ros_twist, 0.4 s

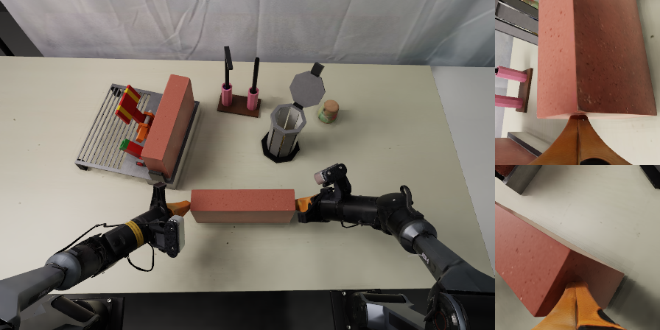R 231 -162 112, 29 66 -70, 45 -74 -51, 0. L 234 96 103, 57 -63 -52, -67 2 -75, 0. Camera 0 1 847, 41 -6 -91, -3 -100 5

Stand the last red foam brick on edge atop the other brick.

right_twist: {linear: {x: -0.004, y: 0.001, z: -0.002}, angular: {x: -0.03, y: -0.07, z: 0.05}}
right_gripper: {position: 0.000}
left_twist: {linear: {x: -0.003, y: -0.001, z: -0.001}, angular: {x: 0.04, y: -0.07, z: -0.05}}
left_gripper: {position: 0.000}
